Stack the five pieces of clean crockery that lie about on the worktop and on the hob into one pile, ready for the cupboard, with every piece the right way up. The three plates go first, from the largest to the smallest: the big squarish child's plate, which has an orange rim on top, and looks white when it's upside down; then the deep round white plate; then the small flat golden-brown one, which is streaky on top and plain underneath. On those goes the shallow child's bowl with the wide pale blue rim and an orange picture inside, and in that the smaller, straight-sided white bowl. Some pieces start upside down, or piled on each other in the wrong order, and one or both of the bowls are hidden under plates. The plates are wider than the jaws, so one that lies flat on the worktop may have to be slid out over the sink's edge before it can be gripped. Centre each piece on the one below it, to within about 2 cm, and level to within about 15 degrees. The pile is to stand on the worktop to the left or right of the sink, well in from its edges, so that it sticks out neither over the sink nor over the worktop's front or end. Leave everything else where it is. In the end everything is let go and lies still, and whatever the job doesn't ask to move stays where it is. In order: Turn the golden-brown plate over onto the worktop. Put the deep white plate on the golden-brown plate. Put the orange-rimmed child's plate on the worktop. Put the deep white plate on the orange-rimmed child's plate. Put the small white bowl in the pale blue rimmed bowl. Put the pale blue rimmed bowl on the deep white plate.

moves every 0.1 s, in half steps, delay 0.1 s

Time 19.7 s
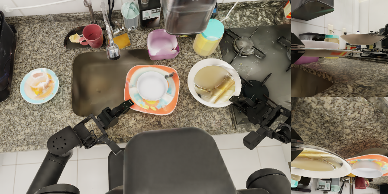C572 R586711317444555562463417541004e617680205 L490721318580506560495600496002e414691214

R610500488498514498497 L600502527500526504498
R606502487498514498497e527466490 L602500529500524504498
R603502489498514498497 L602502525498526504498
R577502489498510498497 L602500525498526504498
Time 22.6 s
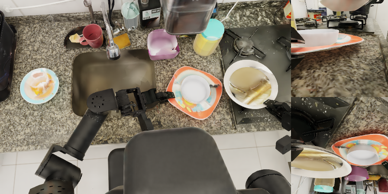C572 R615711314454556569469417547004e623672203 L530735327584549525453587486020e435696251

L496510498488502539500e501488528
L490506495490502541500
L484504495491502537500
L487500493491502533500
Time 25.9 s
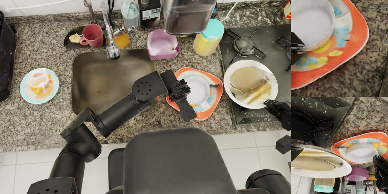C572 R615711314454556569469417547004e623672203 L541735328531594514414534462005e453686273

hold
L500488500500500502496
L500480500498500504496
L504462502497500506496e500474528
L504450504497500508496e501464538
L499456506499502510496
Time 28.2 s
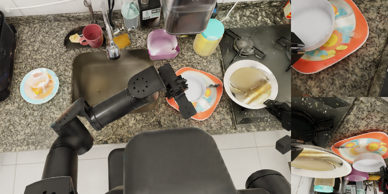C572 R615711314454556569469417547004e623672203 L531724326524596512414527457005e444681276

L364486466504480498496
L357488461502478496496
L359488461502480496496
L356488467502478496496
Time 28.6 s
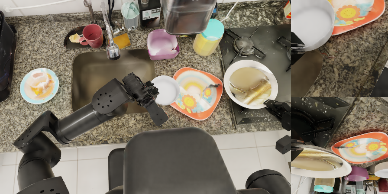C572 R615711314454556569469417547004e623672203 L504722320524596517422530445005e419680264

L358488469502478498496
R484500503500498500497 L356492475500476498496
R470500503 L357494481500476498496
R435502504500494500497 L354498493502474500496
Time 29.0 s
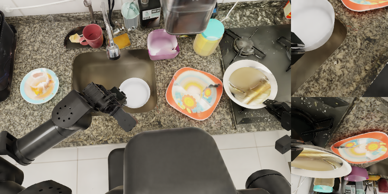C572 R613711314454556568469417547004e622673202 L472720315523595523434533432005e396668245

R413504506500492500497 L356500497502474502496
R397502505502492500497 L355502503500474502496
R397502507502492500497 L357504509500476502496e462414450
R397506507502492502497 L354508515500474504496e473422461
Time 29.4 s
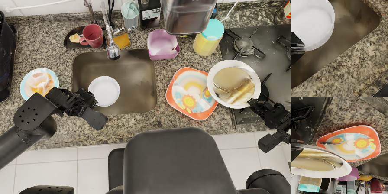C572 R598712315452557566466418546004e618677201 L447719316520594527446534423005e385652234

R399510509500492502497 L358510515500472504496
R401524507498492500497e479522508 L358510515500472504496
R403532509500490498497e481522512 L356510515498474502496
R421548507500492500497 L356510515498474502496
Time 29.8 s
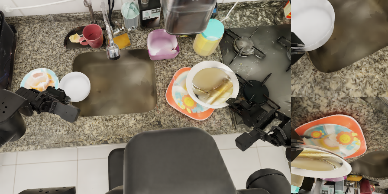C572 R577717317449558563462419544004e612682202 L416721320514594531464534413005e381637228

R439556507498494500497 L354508517500472502496
R467562505 L364512516500474502496
R484558503 L370514515498476502496
R494540499 L421534509500484500496
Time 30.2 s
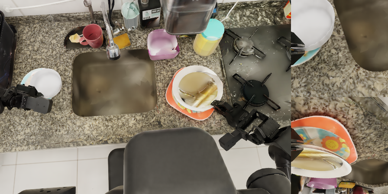C572 R570727318447559561461419544004e609686204 L392723323509594532477533408005e381634228

R494524499 L463548507502492502496
R494508501 L494542499
R494502501 L498528496
R496500500 L496510498
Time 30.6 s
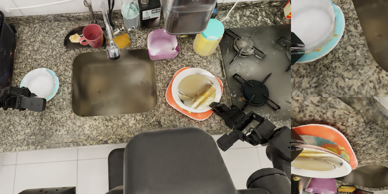C572 R570732318447559561461419544004e608687205 L385730324506594533482534408005e381640228

R496500500 L498504498
R496500500 L498502498
R496500500 L498502498
R496500500 L498502498
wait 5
R500500500500500500514 L500500500498500500514
R502502500500500500510 L502496504498500500510
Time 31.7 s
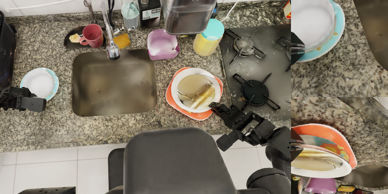C572 R569732318447558561461419544006e608687205 L384731324506594533482533407006e382641229

R502504498500500500507 L503496506500500498507
R504506496 L502496504
R511500489 L500482496
R518492481 L501466492
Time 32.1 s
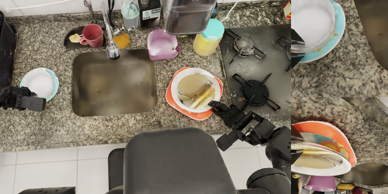C572 R569731318446558562462418543013e608687204 L384730324507594532483533407013e381640229

R531472465 L500464480520500498500
R527478472 L502478482526498498500
R535476467 L498492454528498499500
R552456454498508500500 L510502459547498490500
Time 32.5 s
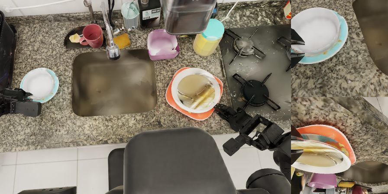C572 R574725312446557562462418543013e610682198 L385723323509585552486552416013e381624226

R545470466498508498500 L498508456537496495500
R552468460498510498500 L504522450541494492500
R535478471498506498500 L504508472537496493500
R547474468498510498500 L505530464539496491500
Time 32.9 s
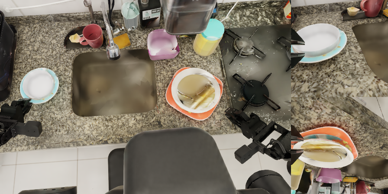C572 R583717306450557565465418545013e610676191 L384724315510565576491576436013e381620224

R554460463498512500500 L506530480561496491500
R551468466498512498500 L502546472543496492500
R536482475498508498500 L500538482525496494500
R517494485e503482486 L496512498512498499500
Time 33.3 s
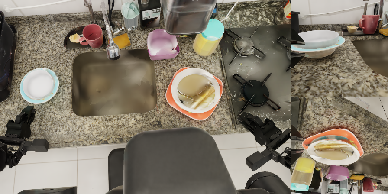C572 R590710301453556568468417547013e610672185 L385728313511537592496593463013e380630223

R509502493 L502508498
R504506496
R504506498
R504506498
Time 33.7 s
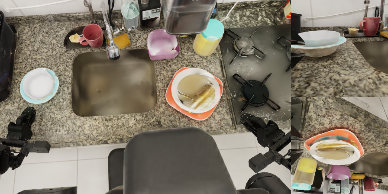C572 R591709299454557568469418547013e610670183 L384730313510535593496594466013e380633223

R504504498
R504504498
hold
hold
hold
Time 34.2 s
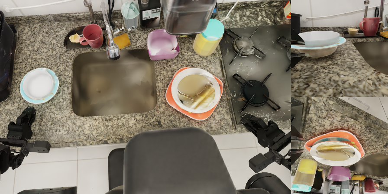C572 R591710299454557568468418548013e610670183 L385729313510534593496594466013e380633223

hold
L501504510
L502508520
L503510532
L503512538
L503510534
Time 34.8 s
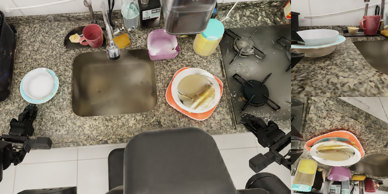C572 R591710299454557568468418548013e610670183 L385731317510535593496594465013e381636223

L501506528
L501504514502500498486
L499500506502500498486
L498502502500500500494
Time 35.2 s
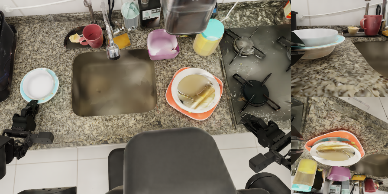C572 R591710299454557568468418548013e610670183 L386732322511534593497594466004e381640224

L500502500
hold
hold
L500498500502498500496
L500494500504498498496
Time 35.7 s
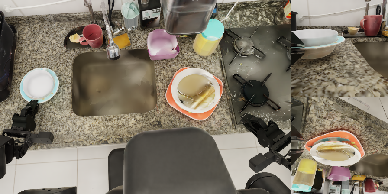C572 R591710299454557568468418548013e610670183 L386732322510534594496594467004e381640224

L500486498508500499497
L500484496512500499497
L500484496512500499498
L500480498512500499498
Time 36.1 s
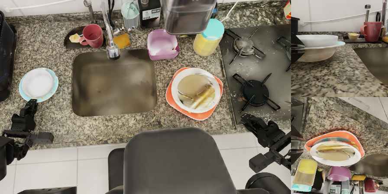C572 R591710299454557568468418548013e610670183 L386729322510526596497596474003e381640224

L500482500510502499498
L500486500508502499498
L498492500
hold
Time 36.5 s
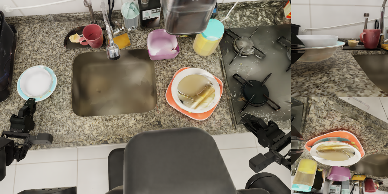C572 R591710299454557568468418548013e610670183 L385726322511521597498598479003e381640224

hold
hold
hold
hold
hold
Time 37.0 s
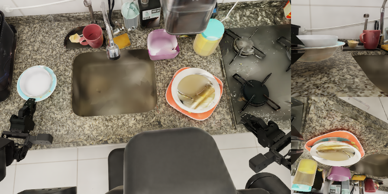C572 R591710299454557568468418548013e610670183 L385726322511521597498598479003e381640224

L516496497500502500498
L531494495500506500498
L567486488500516500498
L592480482500524500498
L614478478500528498498
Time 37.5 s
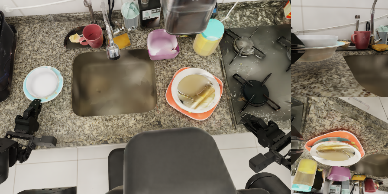C572 R591710299454557568468418548013e610670183 L398724320521520596496598480003e381638223

L619478476498528500498
L622478479498528500498
L624476481500528500498
L626476485500528498498
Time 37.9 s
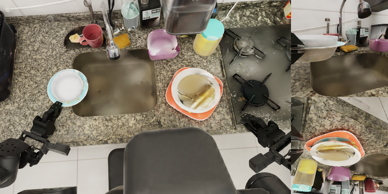C572 R591710299454557568468418548013e610670183 L422720315540522589491598481003e381636223

L625476489500528498498
L627478497500526498498
L630478504502524498498
L632480510502524498498
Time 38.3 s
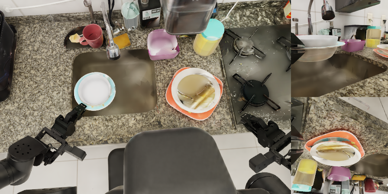C572 R591710299454557568468418548013e610670183 L444718313554523581487597481003e381639224

L629482512500524498498
L629482520502522498498
L630482524502520498498e532596505
L630484524502520498498e543604510
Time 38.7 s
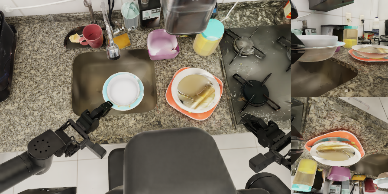C572 R592710299454557568468418548013e610670183 L471717315567524570483597483003e385653226

L624488525502520498498
L624490527500520500498
L626486527500520498498
L628486525502520498498
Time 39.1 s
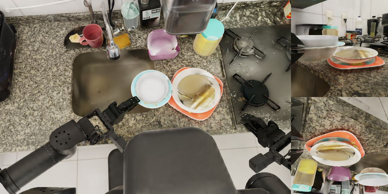C572 R592710299454557568468418548013e610670183 L497716319577525559481597485003e395672231

L628490525502520500498
L628490523500520500498e587564562
L628490523500520500498e593554564
L618500525500518498498
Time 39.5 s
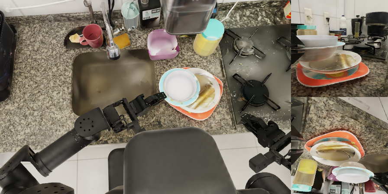C572 R592710299454557568468418548013e610670183 L523715323585525547478597487003e410685243

L608510524500518500498
L563536512500512502498
L524550506
L500546502
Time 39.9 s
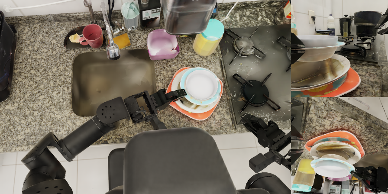C572 R592710299454557568468418548013e610670183 L540720326589525538477597490003e424690253

L502524500
L504506500
hold
hold
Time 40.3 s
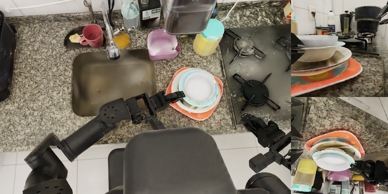C572 R592710299454557568468418548013e610670183 L540725326589526538477597490003e426691253

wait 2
L498496500500500500514
L494496497500500500510
L494498497500500500507
L496502500
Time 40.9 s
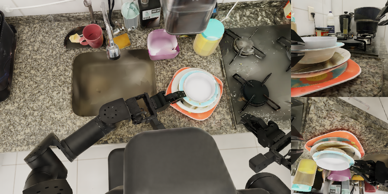C572 R592710299454557568468418548013e610670183 L540724326589525538477597490012e425691253

L482498494
L469494487
L446488477500498502500
L433480468498496502500
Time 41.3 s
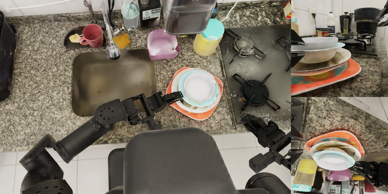C572 R592710299454557568468418548013e610670183 L536723324589525538477597490012e421689251

L415470458497492506500
L408460450495488508500
L429466458495490506500
L457478468497494506500
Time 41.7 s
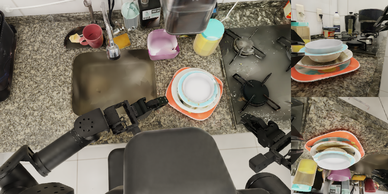C572 R592710299454557568468418548013e610670183 L518715315585530544474596486012e407683241

L479492484
L493498493
hold
L496502500
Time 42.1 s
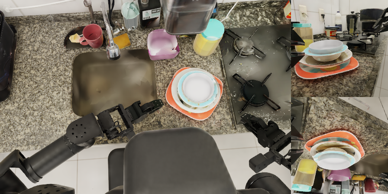C572 R592710299454557568468418548013e610670183 L516714314584531545473595486012e403680237

L496504500
L496504500
hold
hold
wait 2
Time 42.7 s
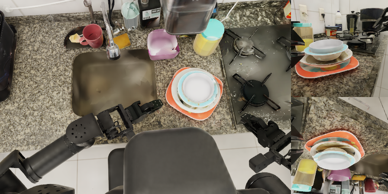C572 R592710299454557568468418548013e610670183 L516714313584531545472595485012e403680237

hold
hold
hold
hold
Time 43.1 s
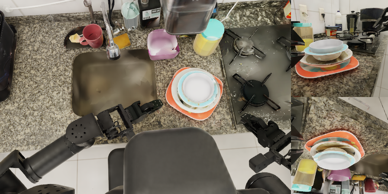C572 R592710299454557568468418548013e610670183 L516714313584531545472595485012e403680237

hold
hold
hold
hold
